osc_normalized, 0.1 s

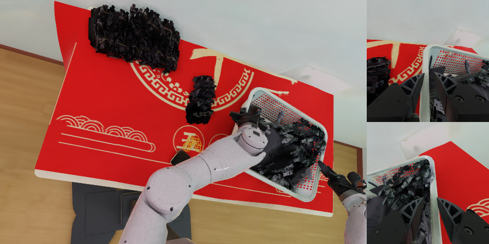R 233 -717 143, 72 -14 -68, -44 -85 -29, 28. L 482 -355 146, 60 -51 -61, -44 -85 28, 29. Camera 310 197 877, 16 -33 -93, -6 -94 33

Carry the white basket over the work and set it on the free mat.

[0.002, 0.002, -0.008, 0.000, 0.000, 0.000, 0.31, -0.002, -0.004, -0.009, 0.000, 0.000, 0.000, 0.30]
